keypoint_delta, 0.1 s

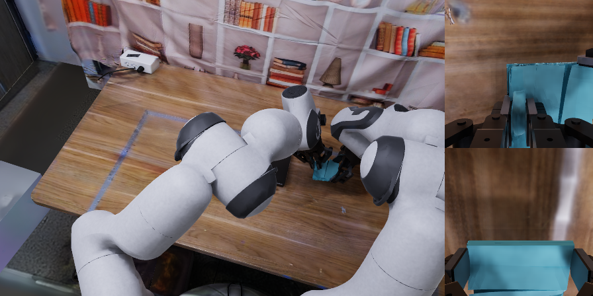R 376 1101 740, -32 94 9, -28 -1 -96, 72. L 317 1101 761, 35 93 -10, 90 -36 -25, 9. Camera 1157, 1 80 60, 100 -1 0

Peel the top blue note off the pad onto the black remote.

R500500500489500461511500539 L498498499492503502508497498
